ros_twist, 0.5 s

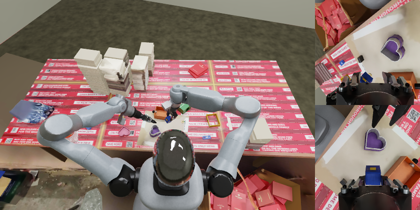R 451 -11 139, 4 13 -99, 84 54 10, 35. L 404 100 177, 7 -66 -75, 54 65 -53, 52. Camera -154 36 1192, 56 3 -83, 3 -100 -2

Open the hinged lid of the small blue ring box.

right_twist: {linear: {x: 0.019, y: -0.009, z: 0.046}, angular: {x: 0.16, y: 0.18, z: -0.67}}
right_gripper: {position: 0.000}
left_twist: {linear: {x: 0.012, y: -0.034, z: 0.019}, angular: {x: 0.00, y: 0.45, z: 0.56}}
left_gripper: {position: 0.052}
